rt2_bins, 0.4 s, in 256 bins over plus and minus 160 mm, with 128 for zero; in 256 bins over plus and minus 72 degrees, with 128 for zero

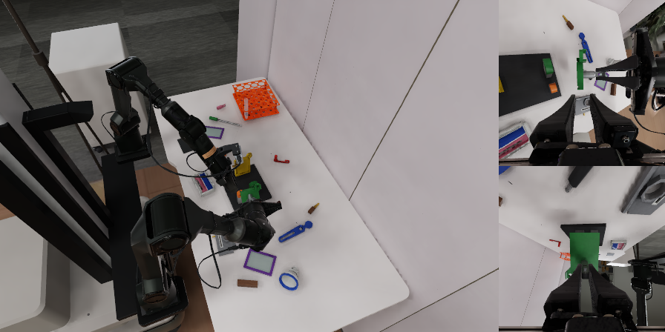R 321 -159 144, 21 77 -60, -98 17 -12, 11. L 284 -92 162, 36 -49 -80, -21 -87 44, 23. Camera 134 -627 959, 22 58 -78, 93 -36 0

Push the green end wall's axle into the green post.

0 128 128 128 128 128 128 255 135 121 114 128 128 128 195
